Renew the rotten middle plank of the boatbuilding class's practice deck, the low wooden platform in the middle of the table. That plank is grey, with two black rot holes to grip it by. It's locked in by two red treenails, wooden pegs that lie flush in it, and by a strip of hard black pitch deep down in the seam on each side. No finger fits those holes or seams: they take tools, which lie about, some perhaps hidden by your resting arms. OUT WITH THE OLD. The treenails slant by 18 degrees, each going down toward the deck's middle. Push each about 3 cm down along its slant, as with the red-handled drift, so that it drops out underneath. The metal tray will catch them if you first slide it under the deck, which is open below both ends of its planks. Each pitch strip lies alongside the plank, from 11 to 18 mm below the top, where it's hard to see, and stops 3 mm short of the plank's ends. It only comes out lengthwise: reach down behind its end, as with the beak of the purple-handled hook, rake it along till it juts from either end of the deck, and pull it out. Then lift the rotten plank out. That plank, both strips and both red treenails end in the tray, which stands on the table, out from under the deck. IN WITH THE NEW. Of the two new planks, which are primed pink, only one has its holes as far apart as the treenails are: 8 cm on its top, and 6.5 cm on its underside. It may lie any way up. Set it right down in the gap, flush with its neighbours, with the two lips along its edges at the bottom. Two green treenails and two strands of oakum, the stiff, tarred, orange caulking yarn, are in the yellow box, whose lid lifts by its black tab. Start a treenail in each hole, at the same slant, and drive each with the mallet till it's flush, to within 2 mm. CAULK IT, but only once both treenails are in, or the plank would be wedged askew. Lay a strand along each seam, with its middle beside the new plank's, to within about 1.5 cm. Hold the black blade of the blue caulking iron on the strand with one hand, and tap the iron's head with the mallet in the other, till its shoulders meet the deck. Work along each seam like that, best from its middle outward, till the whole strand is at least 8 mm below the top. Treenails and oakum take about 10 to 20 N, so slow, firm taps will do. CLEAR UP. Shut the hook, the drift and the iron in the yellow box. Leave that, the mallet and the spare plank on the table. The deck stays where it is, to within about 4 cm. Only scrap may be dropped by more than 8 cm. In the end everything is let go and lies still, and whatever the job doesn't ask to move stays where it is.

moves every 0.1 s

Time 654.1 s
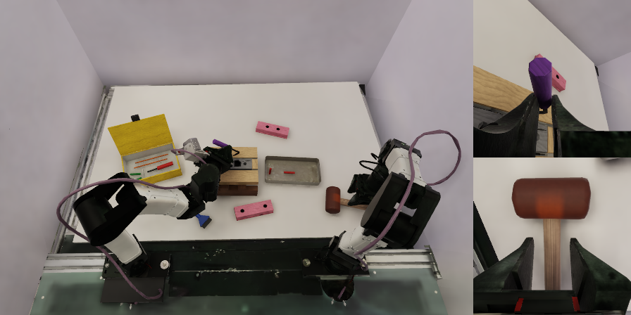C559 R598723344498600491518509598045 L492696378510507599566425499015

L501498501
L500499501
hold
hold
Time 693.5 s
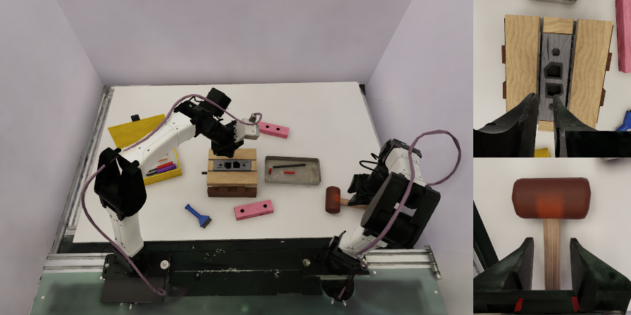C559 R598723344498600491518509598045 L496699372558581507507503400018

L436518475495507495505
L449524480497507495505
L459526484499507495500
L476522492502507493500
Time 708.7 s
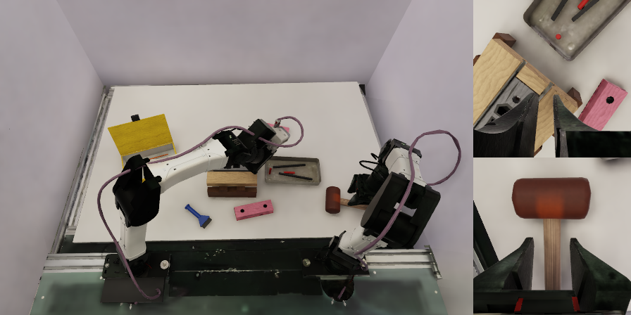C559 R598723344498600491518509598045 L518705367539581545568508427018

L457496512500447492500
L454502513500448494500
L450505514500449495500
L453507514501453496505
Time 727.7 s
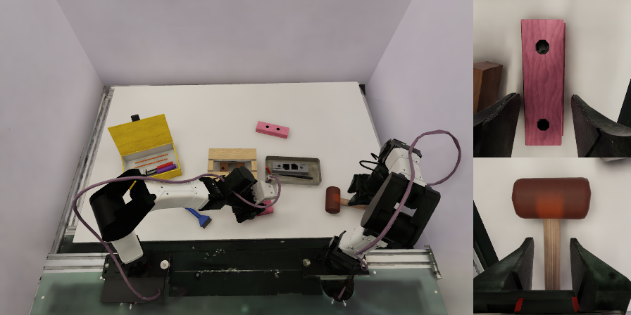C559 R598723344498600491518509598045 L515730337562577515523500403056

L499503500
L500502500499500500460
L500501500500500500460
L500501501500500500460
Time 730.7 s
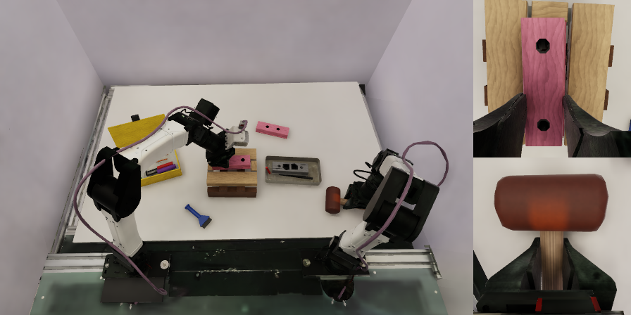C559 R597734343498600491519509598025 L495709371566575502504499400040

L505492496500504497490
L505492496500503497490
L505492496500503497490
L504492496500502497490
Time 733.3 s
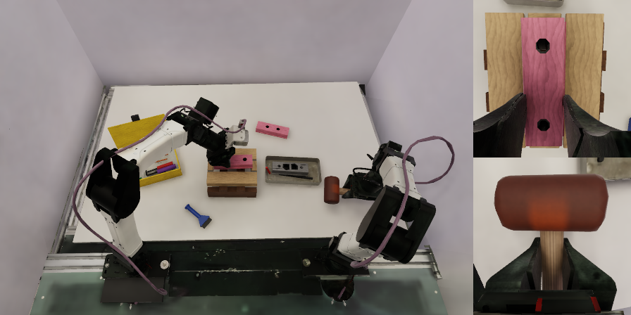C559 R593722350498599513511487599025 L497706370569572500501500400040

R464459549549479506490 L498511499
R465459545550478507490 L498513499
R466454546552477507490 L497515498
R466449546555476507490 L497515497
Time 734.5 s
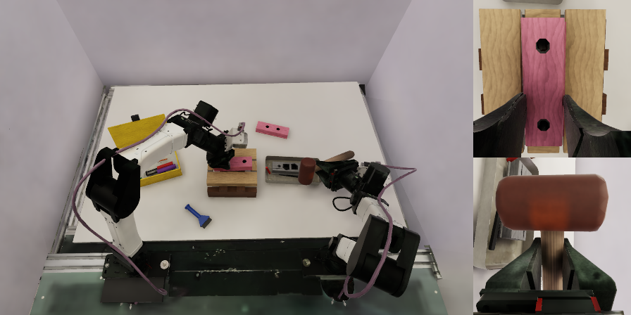C559 R568709369456537582496408540025 L497709370570571500500500400040

R477442513540483502490 L500503500
R482444508534486500490 L500503499
R486448505528488498490 L500502499
R489454502523490497490
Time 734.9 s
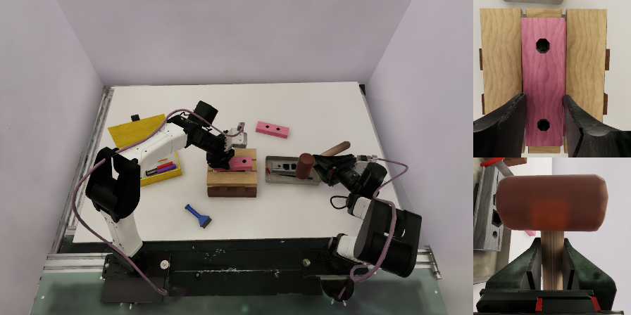C559 R566704372450522584498403524025 L497709370570571500500500400040

R490462500519491496490
R490467499517492497490
R491469499516493497490
R492471500514494496490
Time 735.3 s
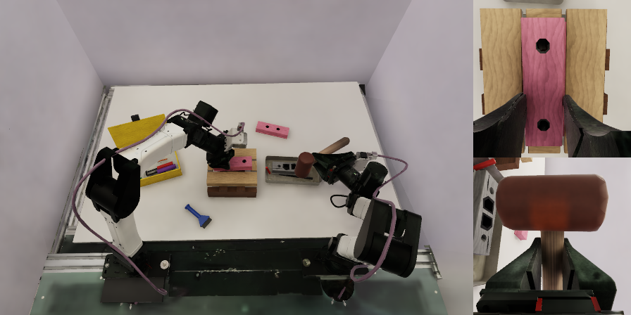C559 R564701372447516583497402518025 L497709370570571500500500400040

R495476500512495496490
R498481501509498497490
R501486503507499497490
R503492504504501498490
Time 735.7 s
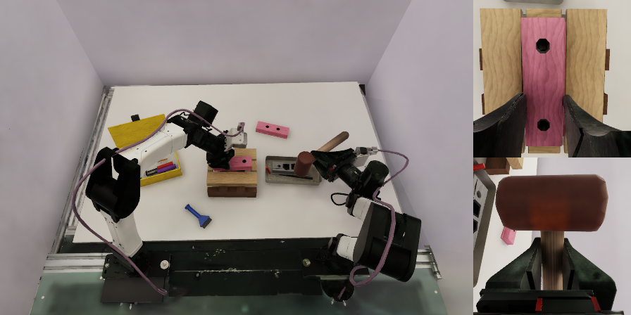C559 R562696371443510582495401509025 L497709370570571500500500400040

R503497504
R503500503
R502502502
R502502502
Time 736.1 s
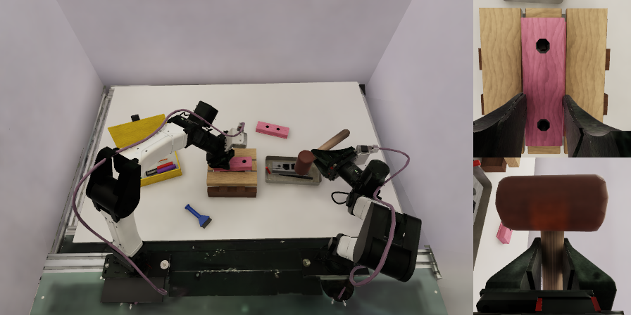C559 R563695372443509582494400507025 L496710370570571500500500400040

R502502502
R502502502
R502503502
R502503501
R501503501
R501502500
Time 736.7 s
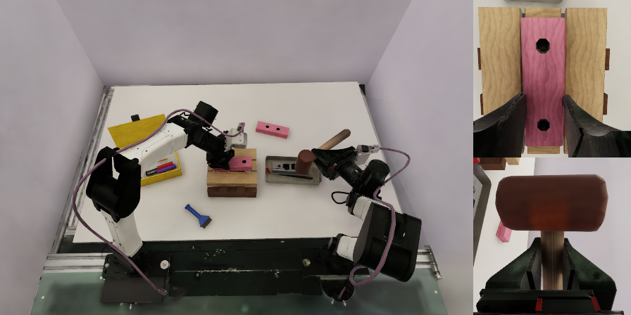C559 R563695372444509582494400507025 L496710370570571500500500400040

R500502500
R500502500
R500502499
hold
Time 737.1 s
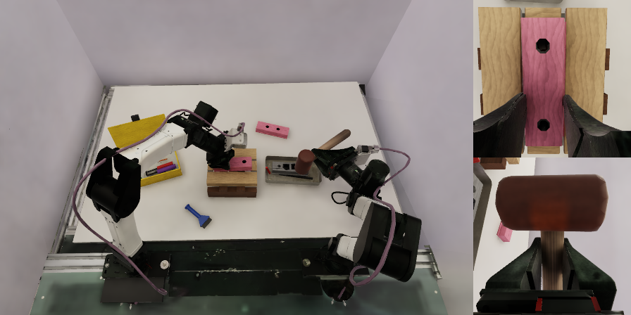C559 R563695372444510583494400508025 L496710370570571500500500400040

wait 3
L499500500
L498500500
L497500500
L496501500
L495501500
L494501500
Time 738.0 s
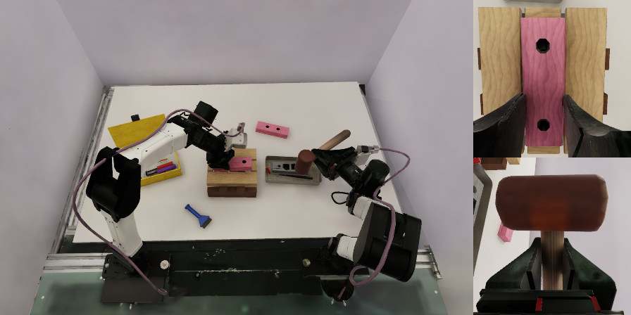C559 R563695372444510582494401509025 L496710370570571500500500400040

L494501500
L494501500
L497501499500500501490
L500502498500501503490
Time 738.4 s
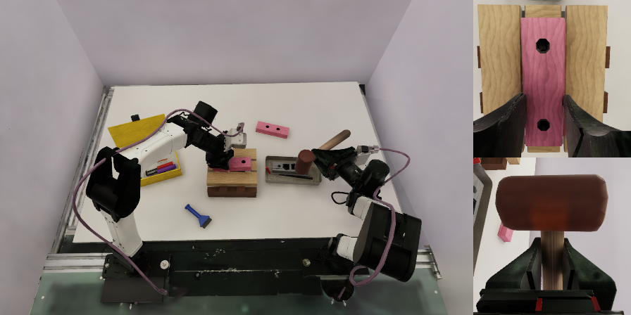C559 R563695372444510582494401509025 L496710370570572500500499400040

L500503498500501504490
L501504498500501506490
L500504500500500507490
L500505500500499509490
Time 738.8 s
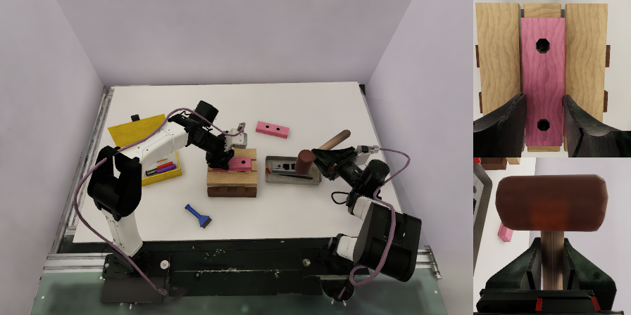C559 R563695372444510582494401509025 L496710370568573499500499400040

L500504500501499507490
L499503500501499506490
L499502500501500504490
L499502500501500504490
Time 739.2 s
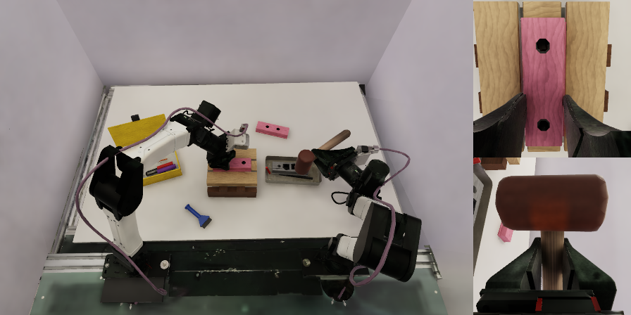C559 R563695372444510582494401509025 L496711370566575499500499400040

L499502500501500504490
L499502500501499503490
hold
hold
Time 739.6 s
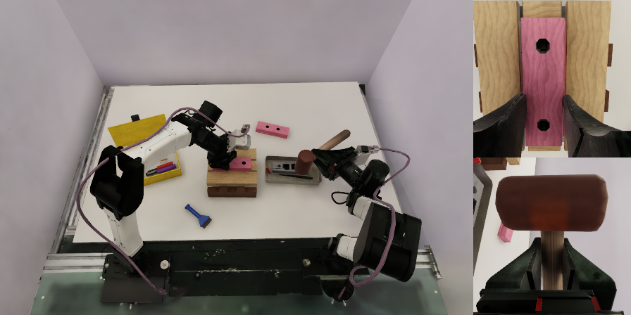C559 R563695372444510582494401508025 L496711370564576500500500400040

hold
hold
hold
L498502501
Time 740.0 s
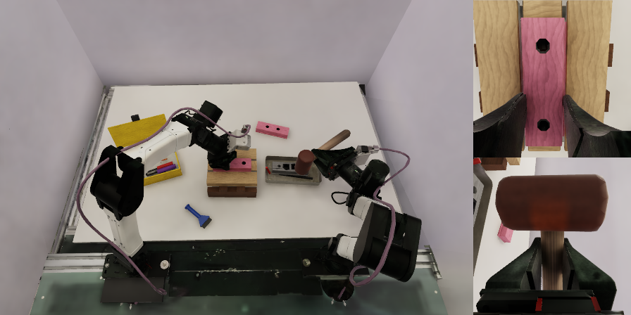C559 R563695372444510582494401509025 L496711370564577500500500400040

L497503502
L497504502
L498505502
L498505502
L498505502
L498505502
L498505502
L498505502
L498505501
L499504501499499500514
L499503500499500499513
L500503499499500499512
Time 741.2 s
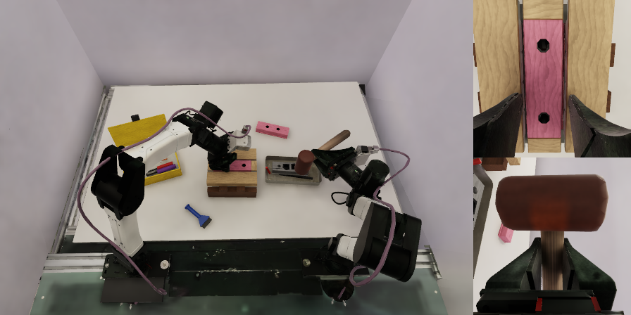C559 R563695372444510582494401509025 L496712370563577500500499400051

hold
hold
L502497502
L502497502
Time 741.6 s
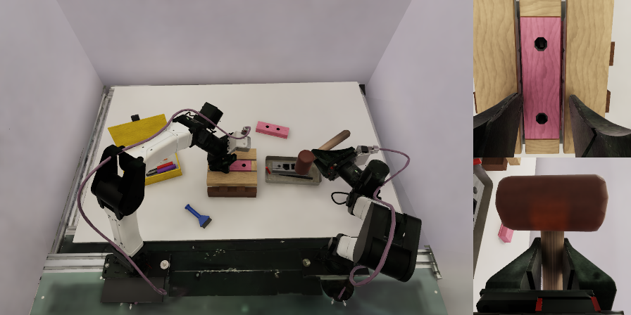C559 R563695372444510582494401509025 L496713370563577499500499400052

L502497501
L501497501
L501491500
L501484500
L501479500
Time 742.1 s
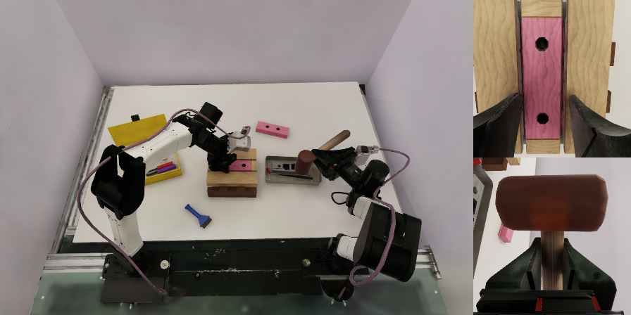C559 R563695372444510582494401509025 L496713370563577499500499400052

L501473500500500498500
L502475501
L501480500
L500484499
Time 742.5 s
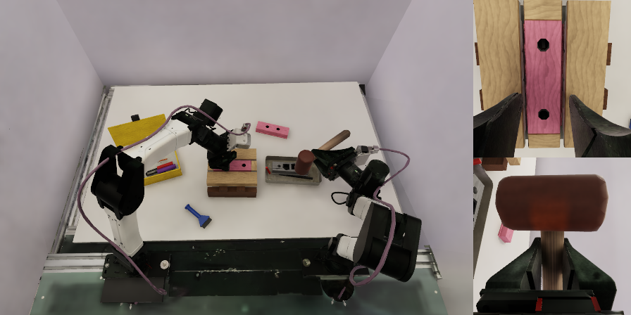C559 R563695372444510582494401509025 L496710370564577499500498400052

L501484499
L501484500
L502484501
L502485501502500498500
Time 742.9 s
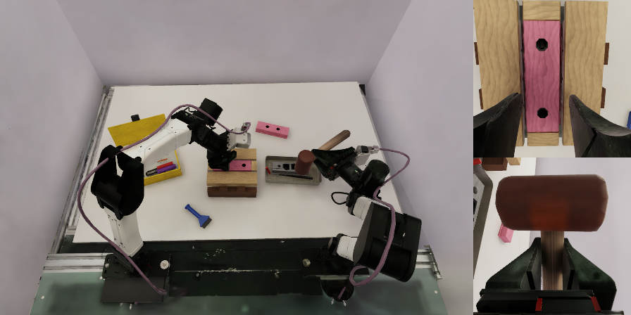C559 R563695372444510582494401509025 L496709370564577498500498400052

L501487501
L500491499
L500495499
hold
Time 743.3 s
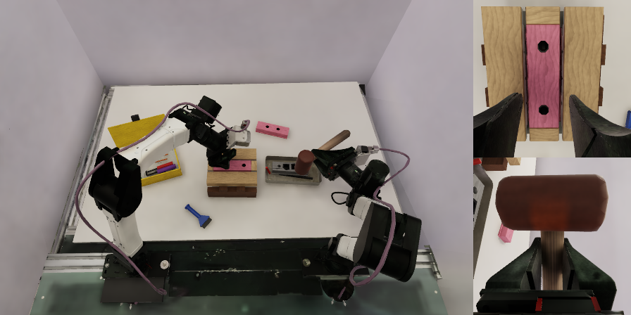C559 R563695372444510582494401509025 L496706370565576500500500400052

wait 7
L480502500500499505500
L460503499500499510500
L434505497501498517491
L417505495502498522491
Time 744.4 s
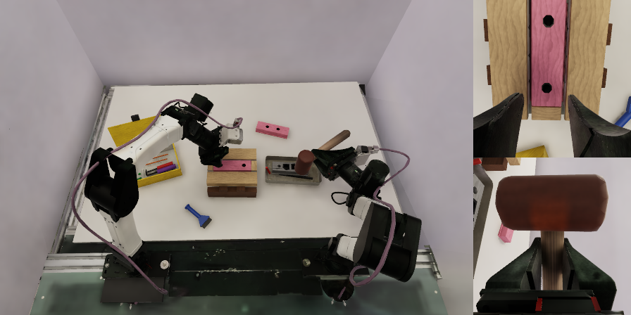C559 R563695372444510582494401509025 L486705372561580502504500400046

L408509491502499525488
L405516488500499528493
L404522487498500529490
L404524488497500530494
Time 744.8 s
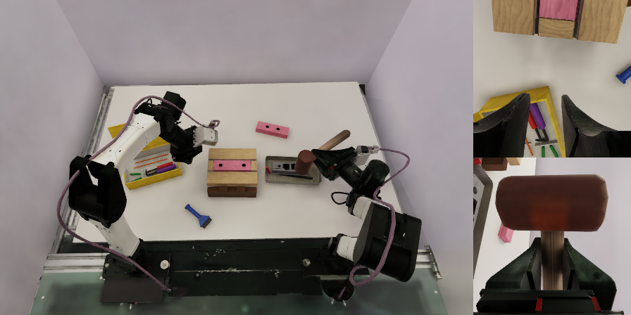C559 R563695372444510582494401509025 L461705372543590508510504401034

L404524489498501529491
L405523491499501529494
L407523492499502528491
L410523495500503527494
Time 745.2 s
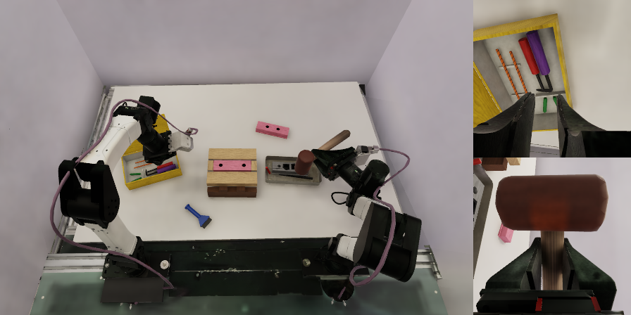C559 R563695372444510582494401509025 L434711372522597510513507401024

L420523496499503525493
L429523498500504523500
L448523499500504518500
L462527498499504514500
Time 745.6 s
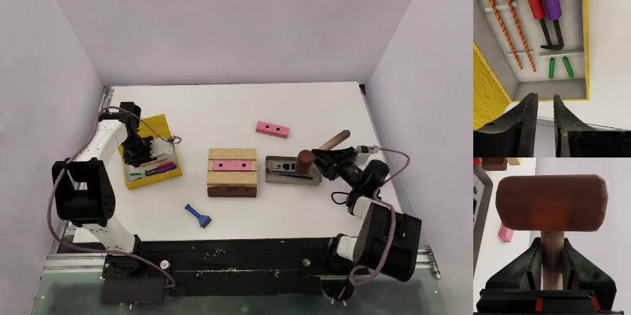C559 R563695372444510582494401509025 L416715372506599512513511402019

L477523497498504510500
L485518496497504508500
L490514495496503506500
L492513493495503506500
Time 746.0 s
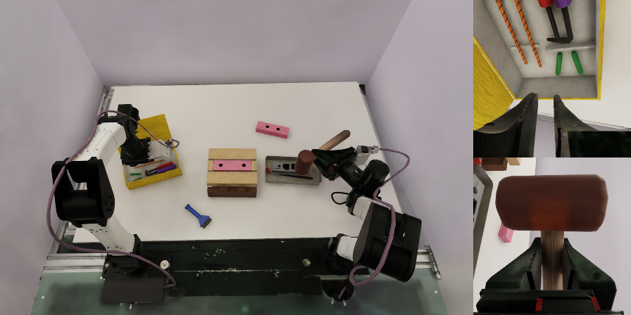C559 R563695372444510582494401509025 L413717373503599515511515402019

L492514490494502505500
L493514490494502505500
L494513490494502504500
L496509493496501503500
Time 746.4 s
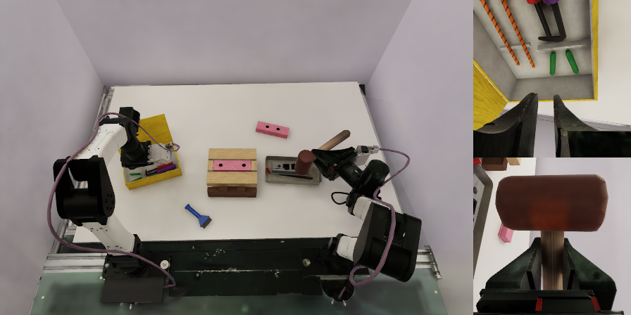C559 R563695372444510582494401509025 L411720371499599511509511401019

L498503497
hold
hold
hold
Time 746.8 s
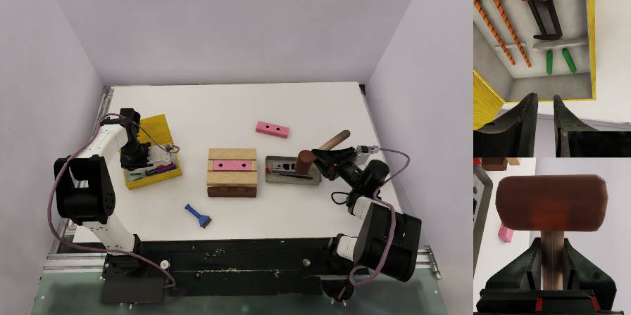C559 R563695372444510582494401509025 L411721371498599510509510401019

hold
L501509500
L501518500
L501526500500501499500
L500530502
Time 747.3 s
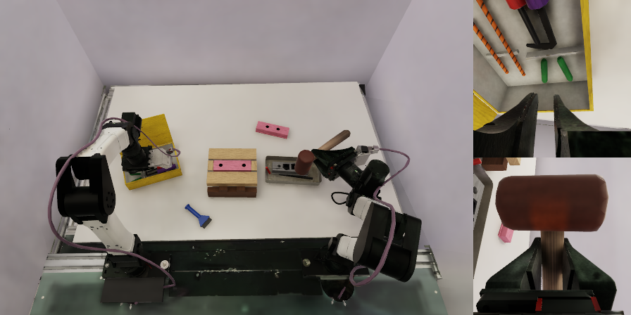C559 R563695372444510582494401509025 L411726369498600508508509401019

L500527505
L500524506
L500517506
L500512506
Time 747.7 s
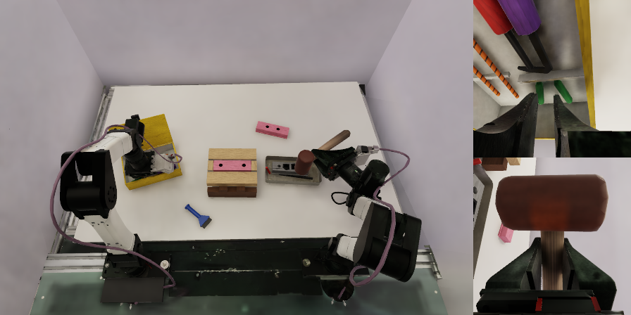C559 R563695372444510582494401509025 L411733370498600508508509401019

L501507505
L501504504
L501503502
L501502500
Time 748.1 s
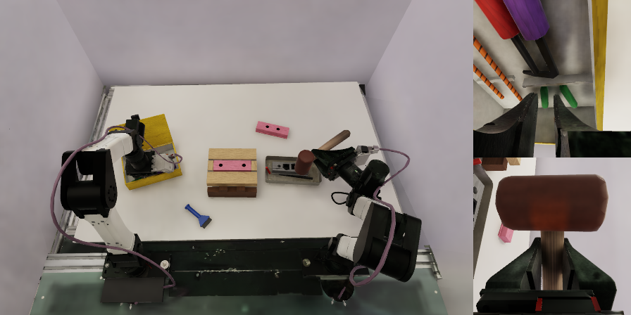C559 R563695372444510582494401509025 L410734371498599510508510401019

L501502500
L501502499
L501502499
L501502499
L501501499499500499481
L501501500500500499481
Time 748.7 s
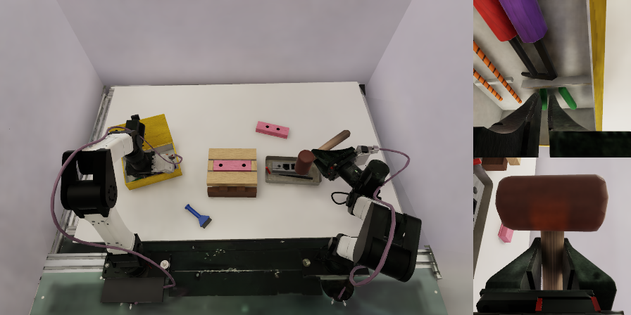C559 R563695372444510582494401509025 L411734371498599510508510401008

L501500500500500499490
L501500500500500499494
L501500500500500499494
L501500500500500499494
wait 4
L501486500
L501473500
L504458502
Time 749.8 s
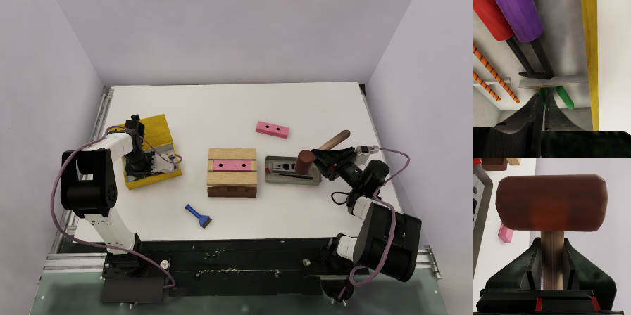C559 R563695372444510582494401509025 L411733370499600508508508401007

L506444505503500499494
L528444516512496490494
L549452521518492481494
L571459522521490471494
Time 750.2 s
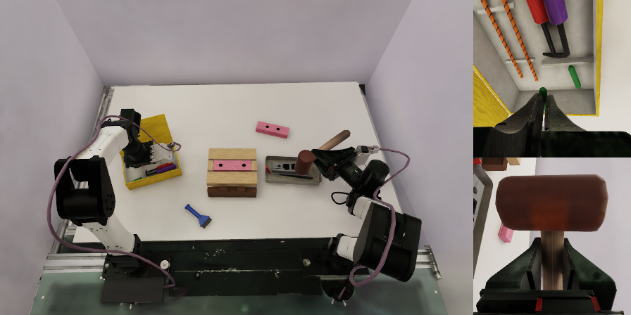C559 R563695372444510582494401509025 L417721374508598517513516402007

L586461525522490464494
L593457521520491459494
L594453514516493456494
L594449507511498455494
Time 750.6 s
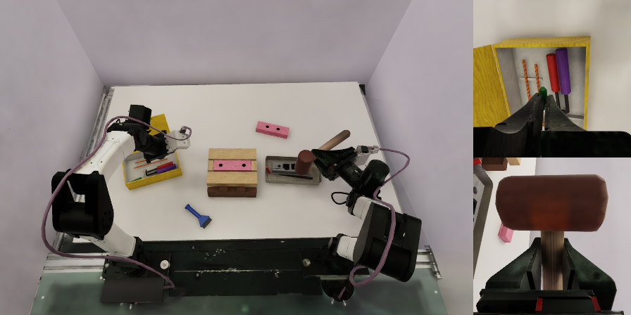C559 R563695372444510582494401509025 L441711378539585534527525407007

L595446501509502455494
L597447496505506456494
L598449492503509458494
L600455491500513461494
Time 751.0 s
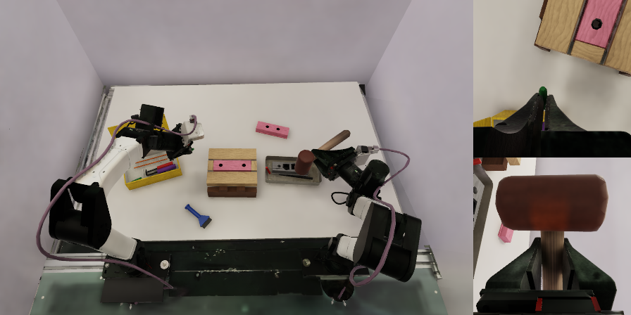C559 R563695372444510582494401509025 L467701377570563534530517406007

L600460490499515464494
L599474490497518470494
L597489491495519475494
L585498489495517480494
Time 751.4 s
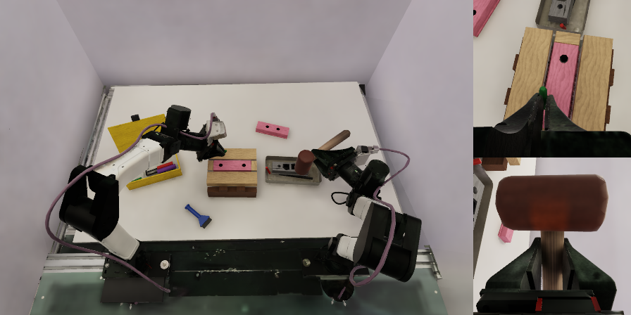C559 R563695372444510582494401509025 L495700373588545515516503401007

L576495489497515483494
L554490494501511485494
L538491498504508487494
L520493505506504490494
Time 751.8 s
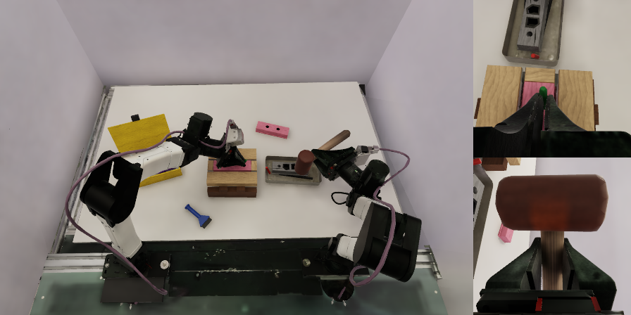C559 R563695372444510582494401509025 L509706369593537503505496400007

L510497507506502492494
L505497505505501494494
L505496502503501496494
L504493503503500497494
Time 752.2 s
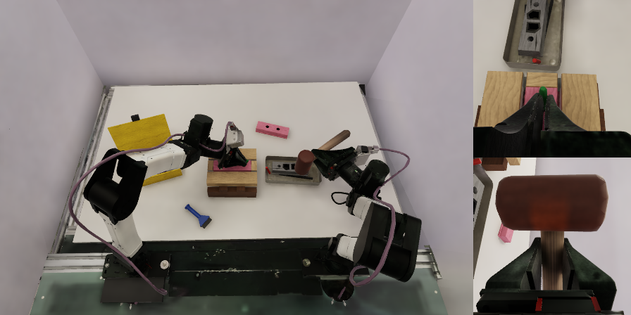C559 R563695372444510582494401509025 L510707369594534502503498400007

L504491504503500497494
L504491504503500497494
L504491504503500497494
L503492503502499497494
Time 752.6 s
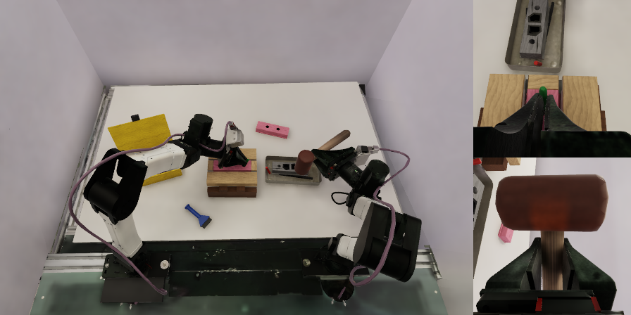C559 R563695372444510582494401509025 L511706370594533502503499400007

L502494502
L501496501
hold
hold
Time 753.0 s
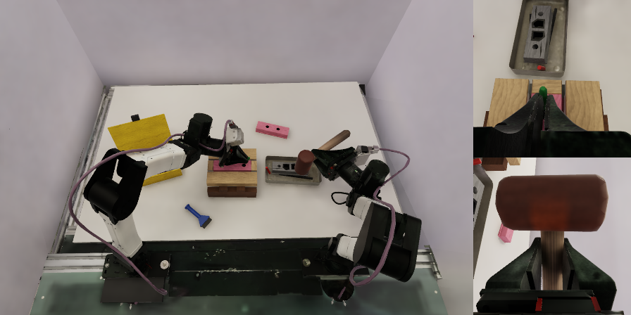C559 R563695372444510582494401509025 L511705371595531503503500400007

hold
hold
hold
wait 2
L500499500501500501508
